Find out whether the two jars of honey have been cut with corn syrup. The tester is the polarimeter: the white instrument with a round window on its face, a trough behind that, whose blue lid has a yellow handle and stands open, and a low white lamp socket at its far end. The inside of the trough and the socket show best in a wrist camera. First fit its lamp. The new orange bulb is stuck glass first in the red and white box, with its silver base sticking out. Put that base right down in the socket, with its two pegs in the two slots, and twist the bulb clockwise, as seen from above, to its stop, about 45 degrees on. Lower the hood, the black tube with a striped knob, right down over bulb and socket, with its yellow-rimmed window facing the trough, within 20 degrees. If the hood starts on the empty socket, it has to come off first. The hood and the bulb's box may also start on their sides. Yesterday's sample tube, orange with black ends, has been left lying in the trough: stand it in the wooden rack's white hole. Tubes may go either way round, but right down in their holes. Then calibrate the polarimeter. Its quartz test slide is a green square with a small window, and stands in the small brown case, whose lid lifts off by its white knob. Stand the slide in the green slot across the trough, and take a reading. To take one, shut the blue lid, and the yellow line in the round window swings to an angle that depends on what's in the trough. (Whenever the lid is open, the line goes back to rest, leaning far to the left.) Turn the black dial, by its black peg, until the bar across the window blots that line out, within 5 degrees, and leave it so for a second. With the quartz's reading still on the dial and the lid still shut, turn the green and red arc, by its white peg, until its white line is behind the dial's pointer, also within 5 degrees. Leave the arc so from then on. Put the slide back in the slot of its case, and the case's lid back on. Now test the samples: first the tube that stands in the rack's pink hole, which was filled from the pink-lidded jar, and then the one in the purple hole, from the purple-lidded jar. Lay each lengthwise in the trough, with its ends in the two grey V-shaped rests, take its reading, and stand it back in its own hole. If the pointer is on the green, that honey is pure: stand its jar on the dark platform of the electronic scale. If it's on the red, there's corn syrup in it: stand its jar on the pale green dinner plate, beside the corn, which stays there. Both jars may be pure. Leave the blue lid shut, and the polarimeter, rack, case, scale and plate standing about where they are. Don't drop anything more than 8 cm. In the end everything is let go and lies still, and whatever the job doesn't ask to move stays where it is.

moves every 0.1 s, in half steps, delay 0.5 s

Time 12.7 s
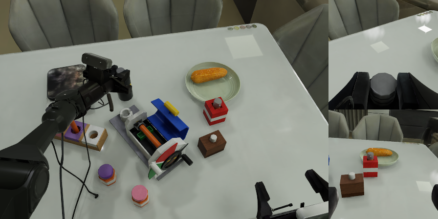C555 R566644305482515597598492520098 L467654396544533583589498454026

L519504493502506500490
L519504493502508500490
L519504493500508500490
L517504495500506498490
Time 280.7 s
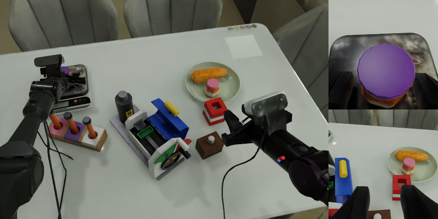C555 R541628340466544583593501538031 L415674406488563577599501515059

L504472472
L506472460500500500500
L514464448
L520460438498502500500
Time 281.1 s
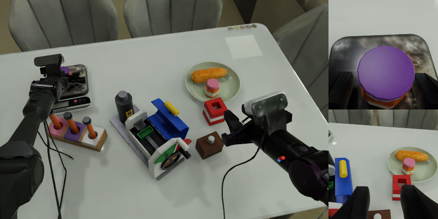C555 R541628340466544583593501538031 L415673406488563577599501515059

L558446430492508499500
L591438425484516497500
L628444423479526495500
L647456418473532492500
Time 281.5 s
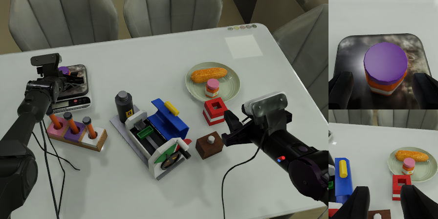C555 R541628340466544583593501538031 L415669401488563577599500516059

L653474415471540493500
L655484415470546495500
L660492414472556500500
L662498412475562504500
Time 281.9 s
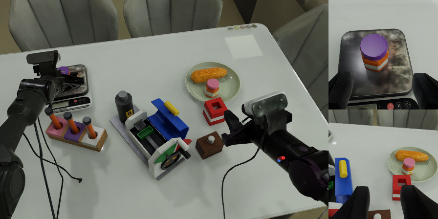C555 R541628340466544583593501538031 L423656390491565575599500511059

L666500413481570507500
L668502413487576508500
L665508417491576507500
L663514421495574505500
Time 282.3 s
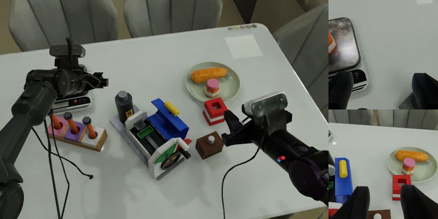C555 R541628340466544583593501538031 L448645378510573567599497489059

L641526439495562503500
L621538454495550503500
L583552477492530501500
L554562490488516500500
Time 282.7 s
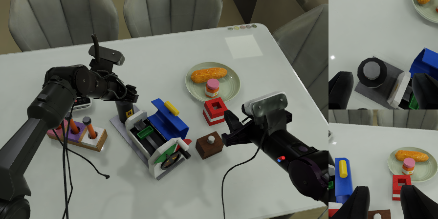C555 R541628340466544583593501538031 L474640365531578554588499452059

L531556495488508500500
L519544495488504498500
L517536493488502498500
L517534493488502498500
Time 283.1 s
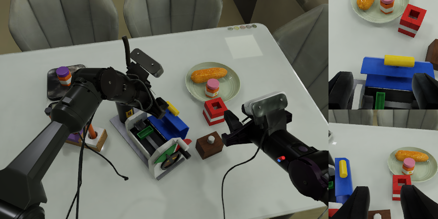C555 R541628340466544583593501538031 L495638357545577545566505425059

L515534492488502498500
L516536490488502498500
L511530492490502498500
L507520491492500499500
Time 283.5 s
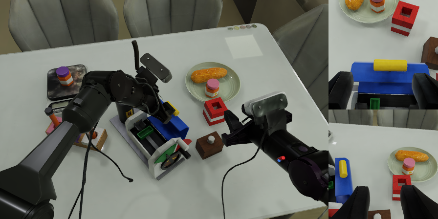C555 R541628340466544583593501538031 L499641356546578543563505423059

L503512492
L501508494
L501506496
hold
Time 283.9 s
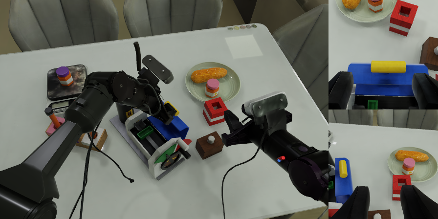C555 R541628340466544583593501538031 L500643356547578541563503422059

hold
hold
hold
hold
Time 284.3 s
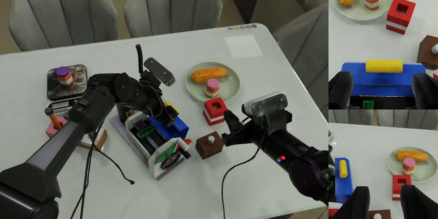C555 R541628340466544583593501538031 L501645356548579539563501422059

L505508505
L511518510
L521534518
L532540527
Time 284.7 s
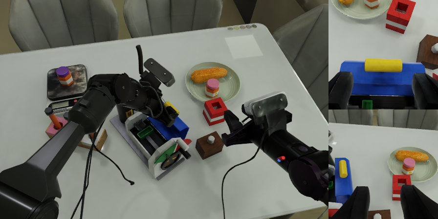C555 R541628340466544583593501538031 L501645355547579539563501422059

L530530529
L522518526505500497500
L509500518507500497500
L502498511
L501496508
